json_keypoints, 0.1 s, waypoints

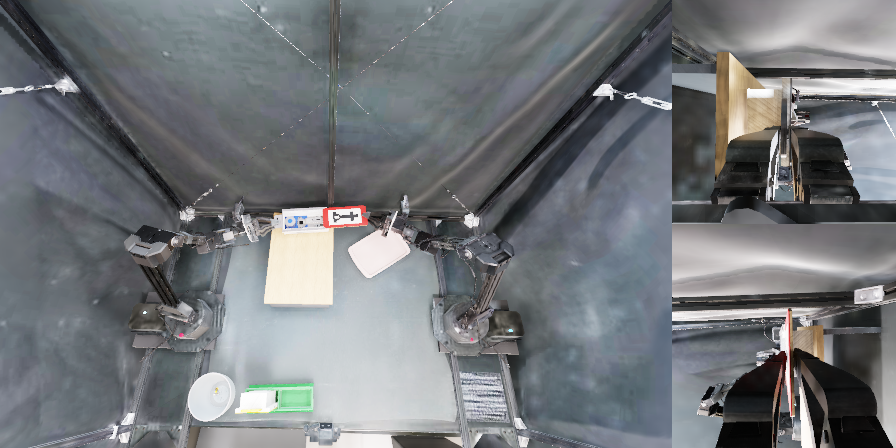R 363 -125 146, 45 89 -3, -2 -3 -100, 3. L 326 197 141, 33 -94 -2, 2 -2 100, 5. Camera -164 1 1135, 44 -2 -90, 1 -100 3
{"right": {"points": [308.9, -231.6, 149.9, 363.6, -124.5, 157.1, 363.2, -125.1, 134.3]}, "left": {"points": [286.2, 310.2, 144.4, 326.5, 196.9, 153.8, 326.1, 197.4, 129.2]}}

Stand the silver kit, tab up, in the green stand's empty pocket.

{"right": {"points": [307.4, -215.3, 147.4, 361.7, -108.0, 152.6, 361.3, -108.7, 132.6]}, "left": {"points": [287.0, 310.2, 144.0, 326.4, 196.7, 151.9, 326.0, 196.9, 131.9]}}
